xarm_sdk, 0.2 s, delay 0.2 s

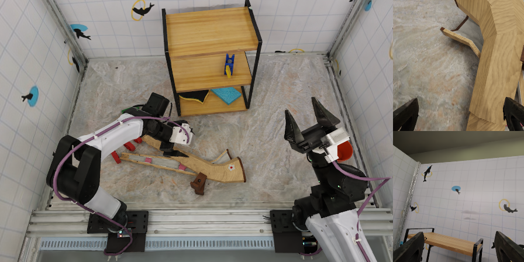R 175 -219 420, 69 41 60, 40 -90 17, 66. L 241 66 108, -4 -68 -73, -95 26 -18, 79. Camera -179 5 951, 49 3 -87, 0 -100 -4
right.set_servo_cartesian([175.4, -219.0, 419.8, 15.6, -51.7, -168.5])
right.set_gripper_position(588)
left.set_servo_cartesian([241.2, 66.0, 108.0, -165.9, -41.3, -114.6])
left.set_gripper_position(702)

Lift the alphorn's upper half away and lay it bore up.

right.set_servo_cartesian([175.4, -219.0, 419.9, 15.6, -51.7, -168.5])
right.set_gripper_position(591)
left.set_servo_cartesian([221.5, 77.1, 104.4, -169.6, -40.5, -120.0])
left.set_gripper_position(714)
